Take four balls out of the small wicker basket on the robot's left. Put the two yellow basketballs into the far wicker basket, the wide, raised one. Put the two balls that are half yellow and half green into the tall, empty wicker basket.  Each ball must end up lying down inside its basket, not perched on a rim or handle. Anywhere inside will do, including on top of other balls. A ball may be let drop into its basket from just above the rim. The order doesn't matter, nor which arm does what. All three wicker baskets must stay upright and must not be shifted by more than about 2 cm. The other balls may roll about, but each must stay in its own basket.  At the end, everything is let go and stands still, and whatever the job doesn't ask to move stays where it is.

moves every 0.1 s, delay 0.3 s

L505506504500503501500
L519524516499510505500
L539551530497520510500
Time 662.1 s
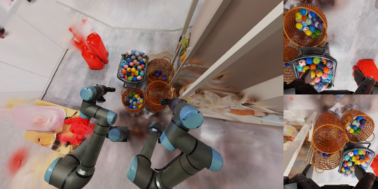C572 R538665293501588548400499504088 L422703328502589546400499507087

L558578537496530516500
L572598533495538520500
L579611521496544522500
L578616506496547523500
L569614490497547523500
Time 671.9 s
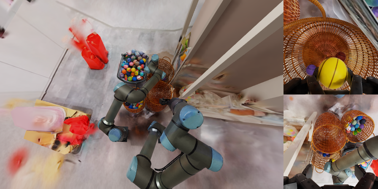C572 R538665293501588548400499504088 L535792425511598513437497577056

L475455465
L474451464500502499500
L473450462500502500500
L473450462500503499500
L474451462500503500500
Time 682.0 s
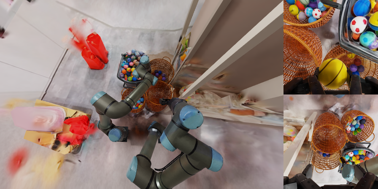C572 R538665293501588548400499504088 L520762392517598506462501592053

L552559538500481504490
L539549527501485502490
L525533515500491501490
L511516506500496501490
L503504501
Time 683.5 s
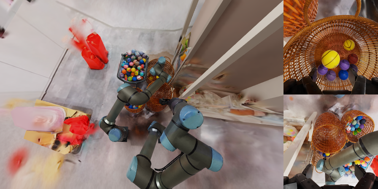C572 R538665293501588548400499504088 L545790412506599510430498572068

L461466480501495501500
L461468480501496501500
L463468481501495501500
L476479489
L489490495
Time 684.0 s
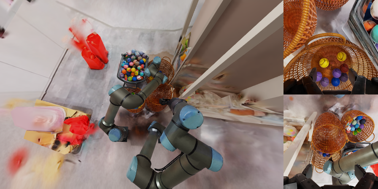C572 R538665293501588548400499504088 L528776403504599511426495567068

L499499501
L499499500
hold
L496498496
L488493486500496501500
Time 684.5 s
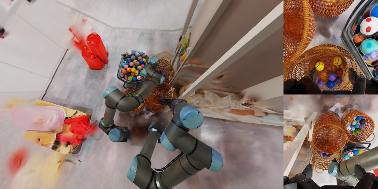C572 R538665293501588548400499504088 L523771400503599512424494565068

L475487470500491503500
L461481454501486505500
L449480440501484506500
L439482432502481507500
L431487426502480507500
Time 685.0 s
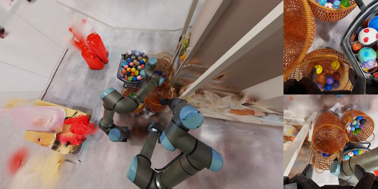C572 R538665293501588548400499504088 L515768391498599512419492558068

L427493424503480507500
L427498426504481506500
L432503433505482506500
L440507443504485505500
L452508456503489504500
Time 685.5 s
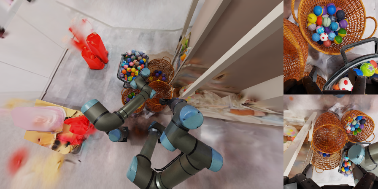C572 R538665293501588548400499504088 L481763356483598513406480528068

L470506472502493503500
L487503487502497502500
L498501497
hold
hold
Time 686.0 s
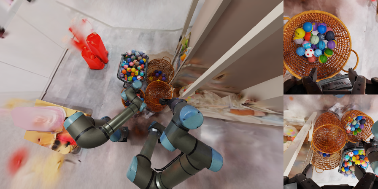C572 R538665293501588548400499504088 L464765341476596514404474513068

hold
L501505502
L502518508
L503538516500500502500
L502557523500499503500
L499573526500499504500
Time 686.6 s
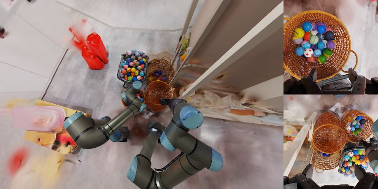C572 R538665293501588548400499504088 L465767342476596515404474514068

L494584525501499505500
L488592521501500505500
L482593514501500505500
L477589507500500505500
L474580501500499505500
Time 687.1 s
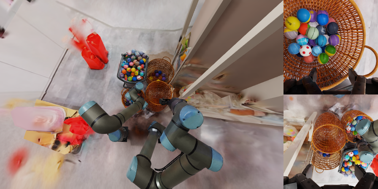C572 R538665293501588548400499504088 L464799353470594516406468512068

L474567497500500504500
L478551495500500503500
L485533495
L493515498
L497504499
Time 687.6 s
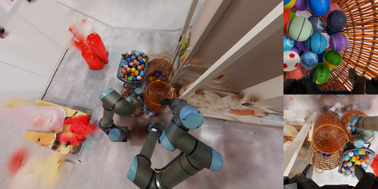C572 R538665293501588548400499504088 L454833354464592517408462512068

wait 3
L496505500
L494511500
L492515501500499500500
L493515501
L493515502
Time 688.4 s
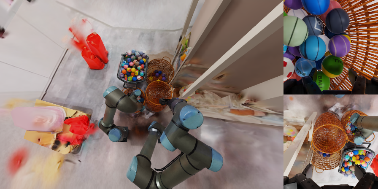C572 R538665293501588548400499504088 L452838353464592517409461512068

L494515502
L494515503
L494515503
L496510503
L498505501499500500460
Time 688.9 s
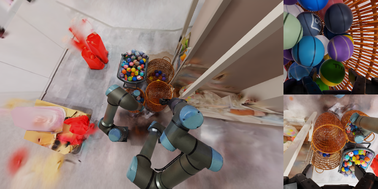C572 R538665293501588548400499504088 L448845354463592516408461512068

L500500501499500500460
L501500500500500500460
L501500500500500500460
L501500500500500500460
L501501500500500500460
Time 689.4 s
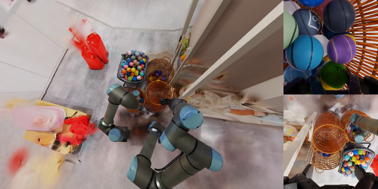C572 R538665293501588548400499504088 L447847354463592516409461512049

hold
hold
hold
hold
L507485497
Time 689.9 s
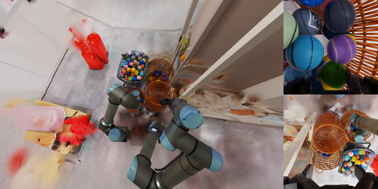C572 R538665293501588548400499504088 L447847354463592516409461512049

L513470495
L520450492498503497490
L521444491496507494490
L522438489494511491490
L522438489493512490490
L523437489492512490490
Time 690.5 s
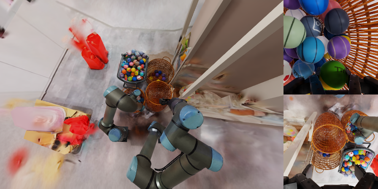C572 R538665293501588548400499504088 L453833352466593515408464515049

L522437490492512490490
L523437492493512490490
L523437493493512489490
L525437496493512489490
L526437498493512490490
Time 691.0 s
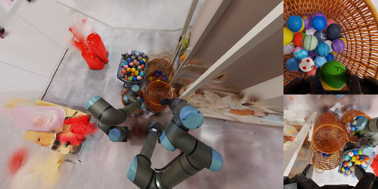C572 R538665293501588548400499504088 L462805347483598508409481536049

L527438501495509493490
L527438503497506495490
L528439506498504497490
L529439508498504497490
L530439510498503497490
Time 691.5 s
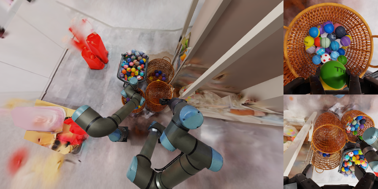C572 R538665293501588548400499504088 L474778346497600500414497551049

L530440511498503496490
L530441511498503496490
L530443511498504497490
L519464507499503498490
L509485503
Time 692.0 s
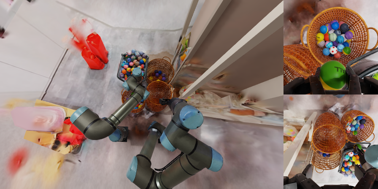C572 R538665293501588548400499504088 L487750350502600497417503556049

hold
hold
hold
hold
L525515503
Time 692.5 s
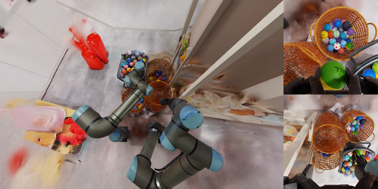C572 R538665293501588548400499504088 L491742352503600496418505558049

L579551505
L627586498
L596566495
L564548490
L523517496
L519514496
hold
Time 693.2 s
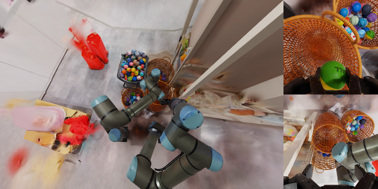C572 R538665293501588548400499504088 L525765351503600496418505558049

hold
hold
L500500501500500500523
L500500501500500500523
L484490500501499500523
L468480499501497500514
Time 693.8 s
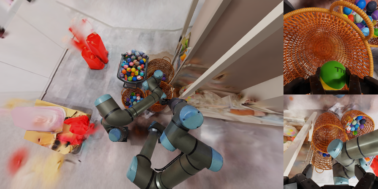C572 R538665293501588548400499504088 L530768350503600496418505558048

L451470499502495499500
L448469499502495499500
L446468498502495499500
L447468498501495500500
L447468498501494500500
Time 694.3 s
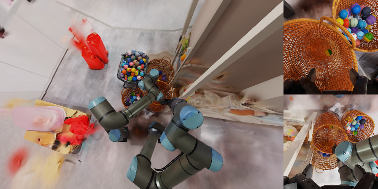C572 R538665293501588548400499504088 L516760350504600498416505554071

L448468498502494499500
L466480499502497499500
L485492499
hold
hold
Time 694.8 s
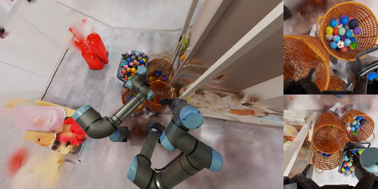C572 R538665293501588548400499504088 L494745350506600501412504547071

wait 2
L497504500500497500500
L488515499502491500500
L474529498506482499500
L460541495509475499500
L451547491511469497500
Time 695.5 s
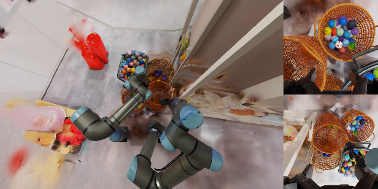C572 R538665293501588548400499504088 L493747350505600502410504544071

L445550486511467496500
L443548482511466494500
L446541480510470494500
L455532482508475495500
L471519487506484497500
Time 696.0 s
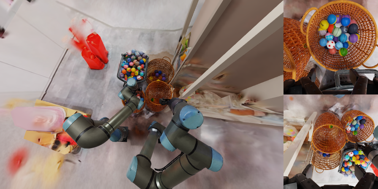C572 R538665293501588548400499504088 L471768345505598520400505500071

L487508494503492498500
L497501498
hold
hold
hold
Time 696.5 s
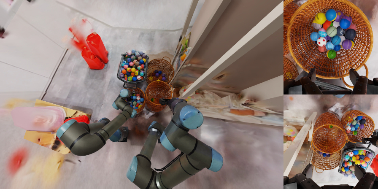C572 R538665293501588548400499504088 L459777340504595529403511477071

L501503503
L504512510
L507527521
L510541530501501500500
L510555535
L509566536501501501500
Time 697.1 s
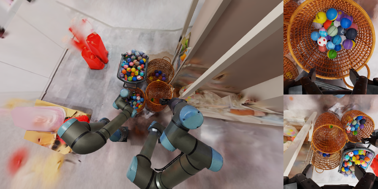C572 R538665293501588548400499504088 L460781343504595530403511477071

L505575534501500501500
L500580528
L494581521502500500500
L490577514
L489567507
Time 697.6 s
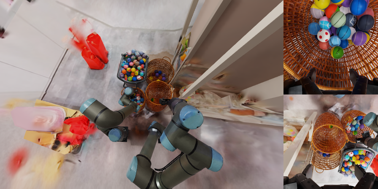C572 R538665293501588548400499504088 L463814359504595532403511478071

L490552502501500500500
L493533500
L496515500
L498504500
hold
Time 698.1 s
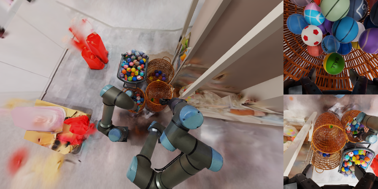C572 R538665293501588548400499504088 L459838361504594533403512479071

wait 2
L501506502
L501512503
L501513503500499501500
L500512503
L501513504
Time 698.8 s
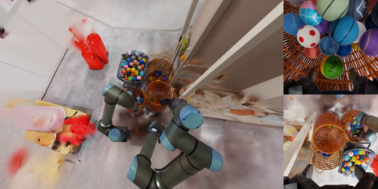C572 R538665293501588548400499504088 L459840362504594533403512479071

L501516505
L500516506
L500510504
L500504501499500500460
L500500499499500500460
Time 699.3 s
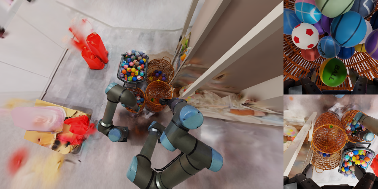C572 R538665293501588548400499504088 L459847364503594534403511478071

L500500500500500500460
L500499501500500500460
L500500500500500500460
L500500499500500500460
L500500500500500500460
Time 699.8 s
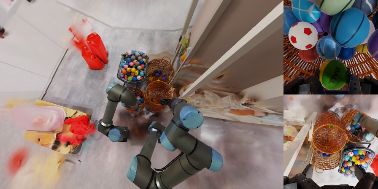C572 R538665293501588548400499504088 L459848364503594533403511478049

hold
hold
hold
hold
L500484495
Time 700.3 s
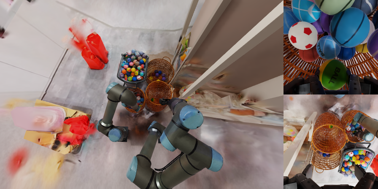C572 R538665293501588548400499504088 L459848364503594533403510478049

L500468489
L500448482
L501442480
L502437479
L503437479
L504436479
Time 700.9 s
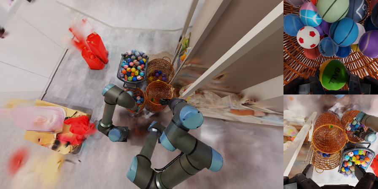C572 R538665293501588548400499504088 L459833359503595532403510478049

L504436479
L508436482
L510436484
L516437488500503499490
L519438490499506499490
